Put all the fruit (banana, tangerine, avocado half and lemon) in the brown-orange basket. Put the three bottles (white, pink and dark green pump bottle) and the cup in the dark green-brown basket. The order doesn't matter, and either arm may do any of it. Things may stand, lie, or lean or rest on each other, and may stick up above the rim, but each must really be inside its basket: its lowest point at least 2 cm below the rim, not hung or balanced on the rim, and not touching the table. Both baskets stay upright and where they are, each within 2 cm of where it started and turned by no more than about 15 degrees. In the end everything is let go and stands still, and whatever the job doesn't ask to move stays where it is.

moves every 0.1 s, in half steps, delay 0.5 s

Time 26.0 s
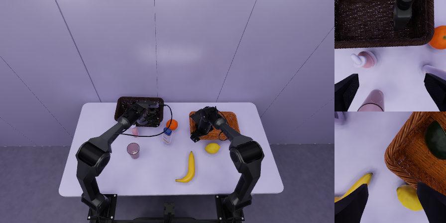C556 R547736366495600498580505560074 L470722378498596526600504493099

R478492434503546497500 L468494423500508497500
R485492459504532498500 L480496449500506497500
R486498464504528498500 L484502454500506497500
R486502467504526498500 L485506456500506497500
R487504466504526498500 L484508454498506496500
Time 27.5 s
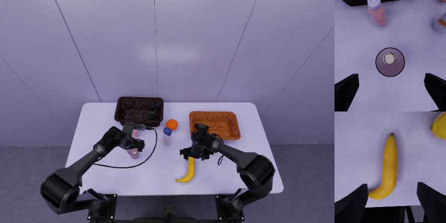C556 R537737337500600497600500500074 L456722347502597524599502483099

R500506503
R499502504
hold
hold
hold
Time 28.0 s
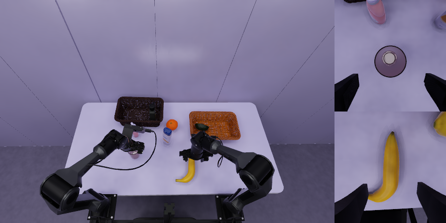C556 R537740336500600498600500498074 L455726347503597525598502482099

hold
hold
hold
hold
hold
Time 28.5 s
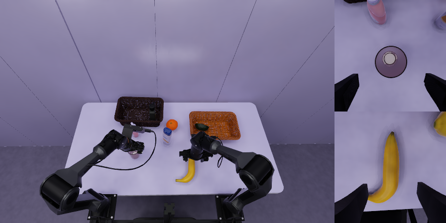C556 R537740336500600499600500498074 L455726347503597525598501483099

R500526503 L502524507
R500552506 L504548511
R502570504 L504568517
R503574503 L504576520
R503566503 L504568520
R503560503 L503560518
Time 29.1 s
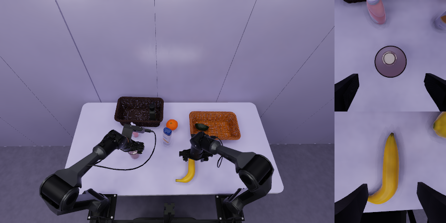C556 R537741336501600500600499498074 L455726347504597526598501483099

R503550503 L500550516
R503542503 L500544513
R504530501 L499534510
R504524501 L499528507
R506514500 L498518506
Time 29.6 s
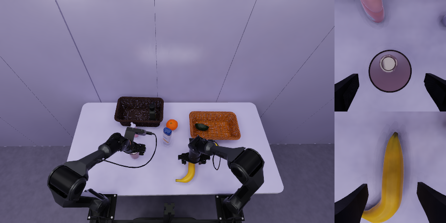C556 R537754337501600499600499499074 L456738349505597525598500482099

R506508500 L497512503
R507502498498502499460 L497508500499500502460
R507502498498502499460 L497508500499500502460
R507502498498502499460 L496508499497500503460
R507502498498502499460 L496508499497500503460
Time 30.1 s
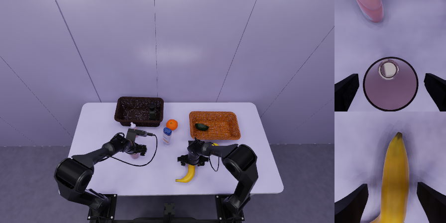C556 R536761337500600500600500499074 L457745351505596526598500482099

R504502498498502499465 L498506499497500503460
R504502498498502499466 L498506499497500503460
R504500498498500499467 L498506499
R504500498498500499467 L498506499
L497506497
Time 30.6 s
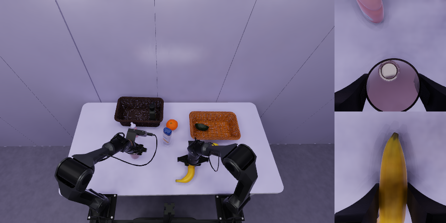C556 R536761337500600500600500499035 L457745352505596526598500483068

L498506496
L498506496
L498506496
R501484498 L498488496
R501468498 L498472496
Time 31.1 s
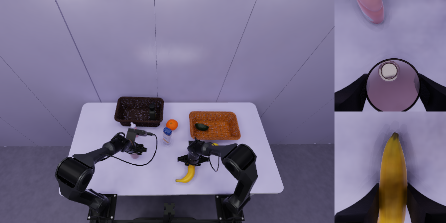C556 R536761337500600500600500499034 L457745352505596526599500483068

R501446498 L498450496
R493426505 L501428498
R488440508503498505490 L505436504504500495490
R488462505503498505490 L507456504505500494490
R488480505503498505490 L509474502504500495490
R488484505503500505490 L507478504504500495490
R488486505503500505490 L507478504505500494490
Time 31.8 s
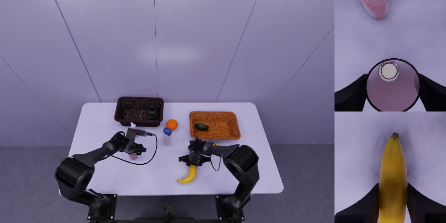C556 R538759336503600498600497498034 L456744351502597523599502483068

R488486505503500505490 L507478504505500494490
R488488505 L506482505504500495490
R492492503 L505490504
R496496502 L502496501
hold
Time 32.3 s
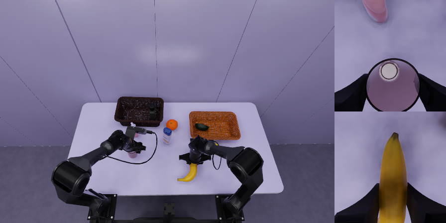C556 R538753337503600498600497498034 L455739351502597523598502482068

hold
hold
hold
R514482515504508501490 L489482519499496502490
R528464529507518501490 L478464539499494504490
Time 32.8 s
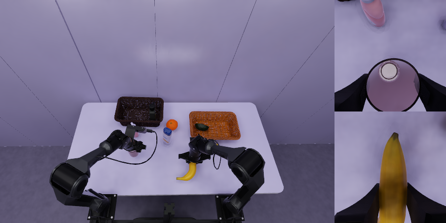C556 R537752337501600499600499498034 L456736352504597525598501482068

R537452542509526502490 L470450553499492504490
R545450549507530501490 L466450558498492506490
R548456554506530500490 L465454557498492506490
R549462557506530500490 L465456557498492506490
R547470562504528498490 L468458556496494505490
R548476564503528500490 L469458558496494505490
R546482566500528500490 L469460561496494505490
R548492564497528500490 L471462562497492503490
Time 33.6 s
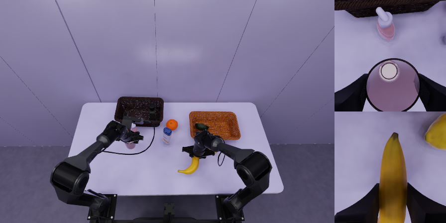C556 R542744344498600503599502485034 L452727361501597526599502487068

R545498562496528502490 L474468567497492503490
R543500563495526503490 L477472570499492502490
R542502565495526503490 L483482575500492500490
R542502565495524503490 L488490579500492500490
R543506563495524503490 L492504583501492498490
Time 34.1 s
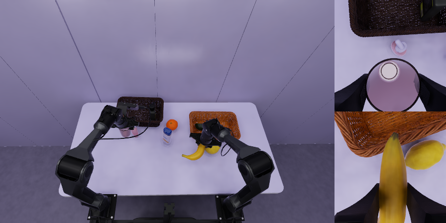C556 R551737358498600507594504466034 L445716374497597526600505492068

R543506563496524505490 L495514583503492497490
R543510563496524505490 L499526581503490497490
R543514563496526505490 L502532578503490497490
R546522560495526503490 L504546572500490497490
R546528557493526502490 L504554566498490496490
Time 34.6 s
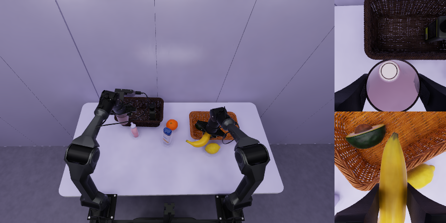C556 R559735372497600507586506449034 L442711390496596527600505498068

R545546549493522499490 L505564559497490495490
R543558539490520497490 L504570554495490496490
R536572526490514494490 L505574546495492496490
R530574515489510491490 L505572541497492497490
R522558505492506494490 L504554529498494496490
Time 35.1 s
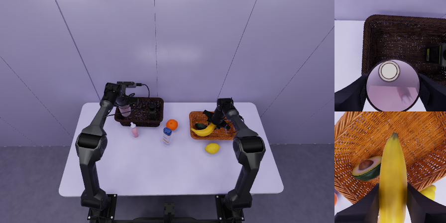C556 R568736386495600507577508437034 L442716406496596529600503503068

R516550506497504495490 L503544524503494497490
R513544506 L502538520503496497490
R512544508 L501538517
R512538502 L501534511
R511536499 L499534507
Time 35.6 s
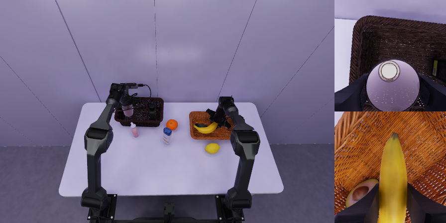C556 R574747392497600500571502429034 L443731414496597524600502508068

R510534498 L500532506
R508534499 L499530504
R508532499 L500532503
R508528499 L500526503
R508530497 L500526503
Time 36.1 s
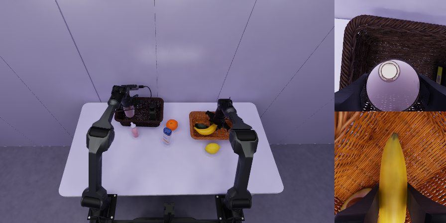C556 R575752393498600500570502429034 L443736417497597525600501509068

R508532497 L500526503
R508530497 L499524502
R507524498498502496516 L499520502501498498514
R507520498498502496516 L499516502501498498514
R505518497497502497514 L499512504501498498512
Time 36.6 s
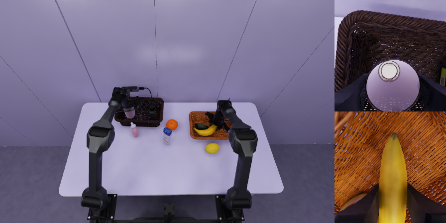C556 R575755393498600500570502429034 L443740417497597525600501509068

R505516497 L499510504
R505516497 L500508503
R504512498 L499508502
R504508501 L500508500
R503504500 L498508499
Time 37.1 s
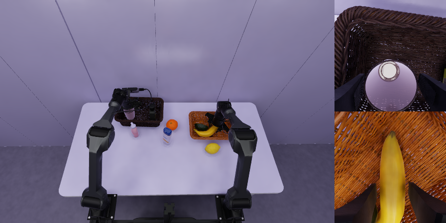C556 R575757393499600500570501429048 L443742417497597525600500509080

L500506500
hold
hold
hold
hold
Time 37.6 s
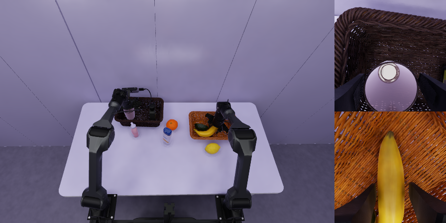C556 R576759392499600499570500428049 L443743418498597526600500509081

hold
R500484500 L500472500
R500470500 L498446499
R500452500 L506420490502502501500
R502434501 L514402478502508501500
R498420496504498498500 L528406464503516500500
R498416490506496500500 L543416453504522501500
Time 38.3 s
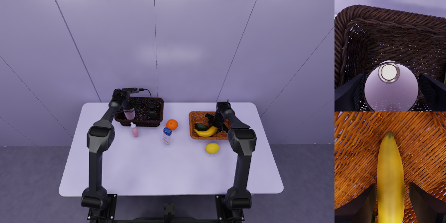C556 R576759392499600499570500428049 L443743417498597525600500510081

R495424478506490500500 L555438442506528500511
R492434469507486501500 L559456434503530500511
R491448458506482500540 L561468434507532498506
R489456457508480499540 L560468438510532498500
R487462457510478498537 L562470440513532498500
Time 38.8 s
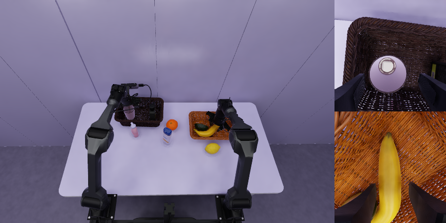C556 R576751392500600499570500428049 L445730415499596527600499507081

R485466459511478499518 L562470440513532498500
R487468457513478500506 L563472438514532496500
R487470457514476499500 L563474435514532496500
R485474456514476499500 L562476437514532496500
R484476457514476499500 L562476437514532496500
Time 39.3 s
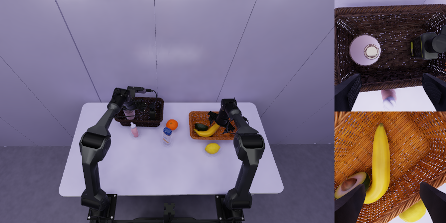C556 R576740385500600503574502433088 L456722402505596529599498488091

R485476456514476499500 L562476437515532495500
R486476454514476499500 L561478434515532495500
R486478454514476499500 L561478434515532495500
R486480454514476499500 L561480434515532495500
R485484456514474499500 L561482434515532495500
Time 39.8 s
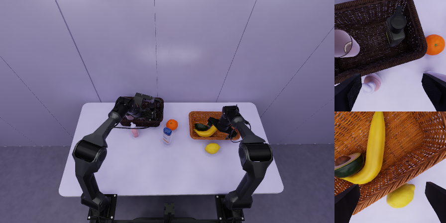C556 R574736374499600509582506443099 L468718389514593534595497468091

R485486456514474499500 L560484436515532495500
R488490471511482499500 L542486457512522495500
R488498480510484501500 L540492463512520495500
R489506482510486501500 L537494466510518495500
R489508482510486501500 L537496463510520495500
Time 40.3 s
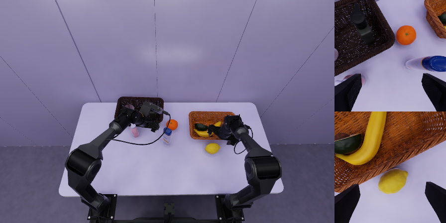C556 R573733364498599516589509456099 L480715376525589537586497448091

R489504488509488502500 L530496471508516497500
R491504498507492501500 L523502483508512497500
R492506503506494502500 L519508490507508498500
R490508505504496501500 L516512493504506498500
R490508505 L514512493504506498500
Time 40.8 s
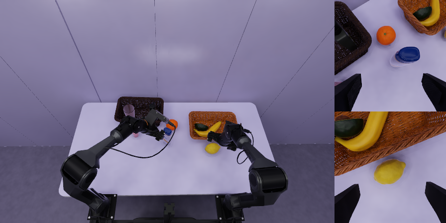C556 R572734357497598521593510465099 L488715367533586539578498437091

R490510505 L512514495503506500500
R493512505 L512516495503506500500
R495514503 L514518493503506500500
R496512502 L512516495
R496508502 L510510495
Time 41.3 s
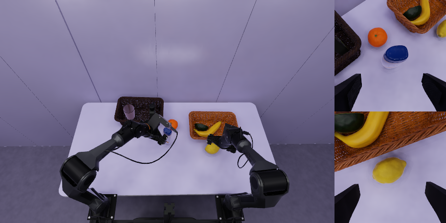C556 R571736355496597524594511469099 L492716364538584539573499432091

R496504502 L505506497
R496502502 L505504497
R496502502 L505504497
R496500502 L505502497
R496500502 L503502497
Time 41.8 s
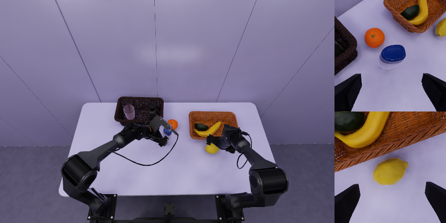C556 R571738356496597524594512469099 L494719363539583540571500430091

R496500502
hold
hold
hold
hold
R494496498504506495492 L512520513
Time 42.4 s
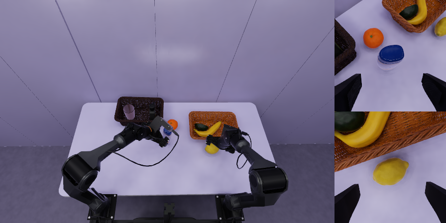C556 R570739356496597524595512470099 L494719363539583539571500429091

R487496494508512491492 L526540525500496500500
R484496491510520488495 L535554533
R488494490513522485500 L538554535
R489492491516524485500 L534544537
R491494492516524485500 L530536536
R492498494516524485500 L527528531
R495502493516524485500 L522520527
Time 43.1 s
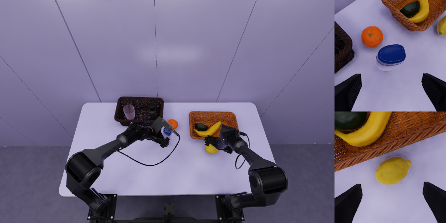C556 R568739355499597525594509468092 L496725364538584538571500430091

R503522497514524483500 L519512521
R512540502513524482500 L516506519
R521558513509518487500 L512498513
R525566524505510491500 L508492509
R522564527503504497500 L506488508503498497460
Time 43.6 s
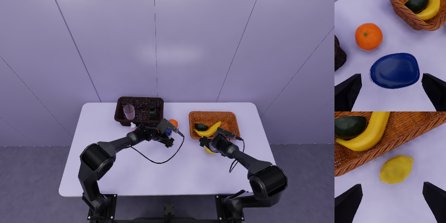C556 R564739355512593535590504456092 L501736369538584538572500430091

R523560528 L506488508503498497460
R523550522 L505488507503498497460
R521542518 L505488507501500498460
R519530511 L505490507503500500460
R518522507 L503490505503500500460
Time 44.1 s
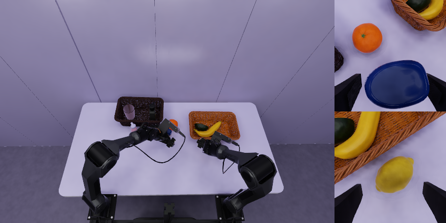C556 R565748357524589539585500447092 L503739371538584539572500430084

R516514503 L502474504
R513506500 L500460503
R513502498500502497460 L502438501
R511502496500502497460 L502424501
R511502496500504497460 L502436501
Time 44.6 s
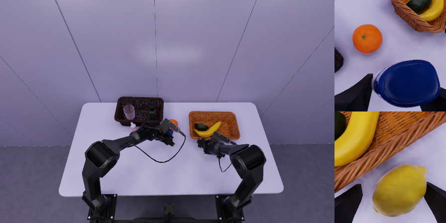C556 R567758361524589539585501447092 L503739371538584539572500431058

R511502496500504497460 L500458500
R511500496500504497460 L498480499
R511500496500502497460 L498488499
R508500497 L500488500
R508484497 L500488500
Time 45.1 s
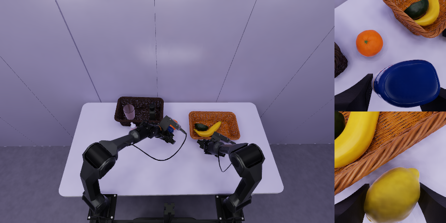C556 R567759362523589540585501448067 L504732372537584539572500431058

R507472495 L500488500
R504470498 L499490502
R499466502 L500494500
R495466506
R492464509
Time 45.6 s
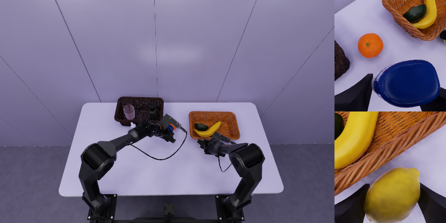C556 R568759362524589540585501447067 L504730372537584539572500431058

R492464512
R491466513
R491466513
R490466512
R490470512
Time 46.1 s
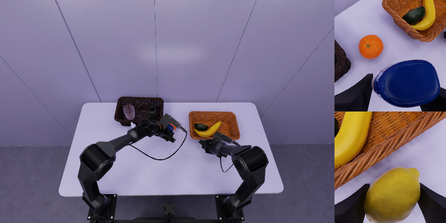C556 R570755360526589537584498446067 L504728372538584540572500431058

R490476512
R490482512
R490484512506498502490
R490484512506498502490
R491486511
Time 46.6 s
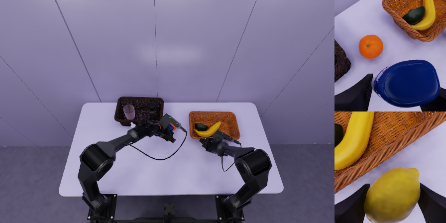C556 R570752360526589537584498446067 L504728372538584540572500431058

R495492506
R496496502
hold
hold
hold
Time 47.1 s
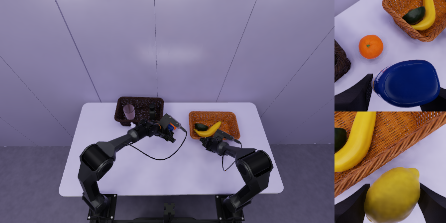C556 R570750361526589538584499445067 L504728372538584540572500431058

hold
R502478491 L483482514497500500490
R504456483496498499490 L465462525496500502490
R507442495 L453448534493502502490
R507440511497496497490 L445442540493500502490
R507450529 L443446539493502502490
R509458542 L443450536493502502490
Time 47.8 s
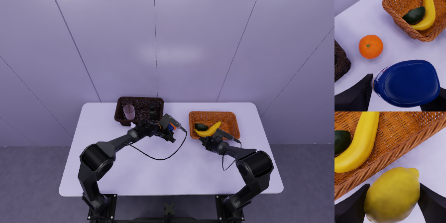C556 R569749361525588539584500446066 L504728372538584539572500431058

R511472549500498500490 L446454535492504501490
R510482553500496500490 L446456538493504499490
R509498555 L445464543494504500490
R509504557 L445474545494504500490
R508508559496496499490 L446486551494504500490
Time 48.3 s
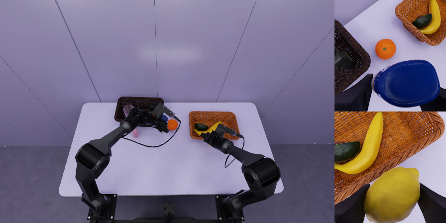C556 R569737363525588539585499448066 L494717380536586537572499431058

R508510559 L448492555494504500490
R508512559497496500490 L448500558496506499490
R509516557 L449506559498506499490
R510516559498496499490 L451514561498506499490
R509518560 L452518562500506497490
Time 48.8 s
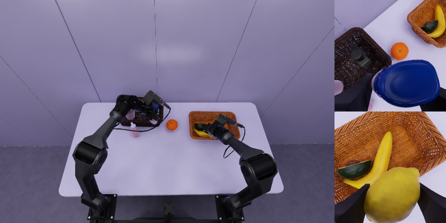C556 R570733375524588541586500450066 L483706390537586536571499430058

R508520562500496500490 L457528563500506497490
R508522562 L460534563501506496490
R508526559499496502490 L470544563500504494490
R506528558 L475550563501504493490
R507536551500496500490 L486560559499502492490
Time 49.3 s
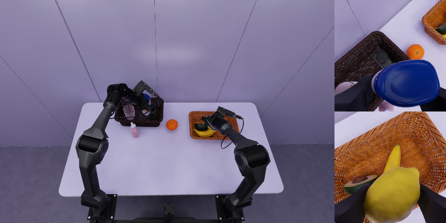C556 R571734387523588541588499452066 L471704403537586536569500428058

R506544545 L494566556499502492490
R505550534 L494572547500500494490
R504548527502496501490 L492572540
R503534518 L494552529
R504528514 L491544523503498497490
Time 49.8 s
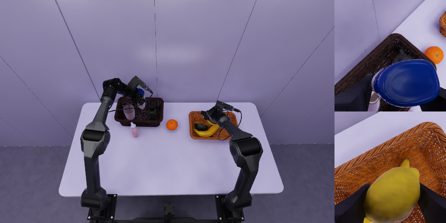C556 R572737398522589540589499454066 L464711417539584538568501427058

R504528511 L490538518
R503530508 L490536515501496498490
R505528504 L494534508
R506526502 L497536503
R506524502 L499536502
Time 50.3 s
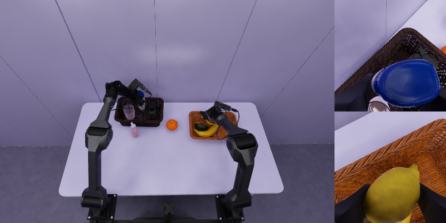C556 R572745402521589539589499455066 L462724424540584536568499427058

R506524502 L500536500
R506524502 L501536498
R506520502 L503530500
R506522502 L503528500
R506522502 L502528501
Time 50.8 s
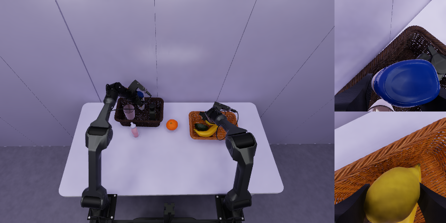C556 R572747403521589541590499456066 L461728426539583539569501428058

R506522502 L503526500
R504518501502502501518 L503522500498500496514
R504516501502502501518 L501518498498500496514
R504514501502500501515 L501516498498500496512
R504514501 L501518496
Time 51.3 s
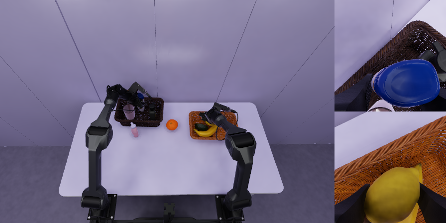C556 R572749403521589541590499456066 L460732426539584539569502428058

R504512501 L498522493
R503508500 L498520493
R502504501 L498516496
L498510499
L500506500
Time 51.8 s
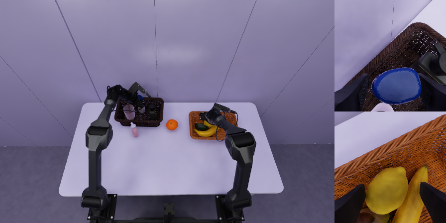C556 R573750403521589541590500456082 L461732427540582540569502427070

L500506500
L500506500
L500504500
hold
hold
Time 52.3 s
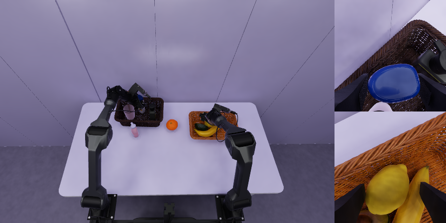C556 R573752403521589541590500456082 L461734426540583539569500427070

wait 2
R500484500 L500472500
R500468500 L503446500
R500450500 L492416488500502503500
R500434500 L481402476502504507500
R491426498498496499500 L475402458507510516500
R481426494496490499500 L472402450510516525500
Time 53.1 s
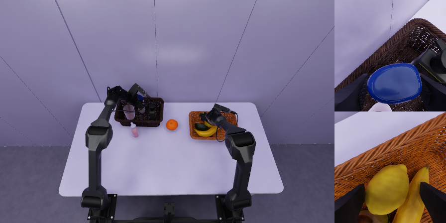C556 R573752403521589541590500456082 L461734426540583539569500428070

R468436491496484499518 L477426444514524533500
R457446489493478499518 L484454439512530539500
R447458489493472499509 L495482438509534542486
R442464490493470499500 L500494442506534542486
R441470489493468499500 L503500444503534542492
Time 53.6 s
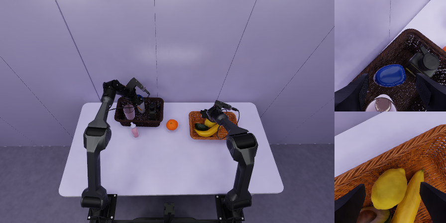C556 R573743404520589542590500456082 L459719424539583540567504426070

R439472488493468499500 L501502446503536542500
R438474486493468499500 L501506446503536542500
R437476488493466499500 L501508446503536542500
R437478488492466501500 L502510449502536541500
R437480488492466501500 L503510453502536541500
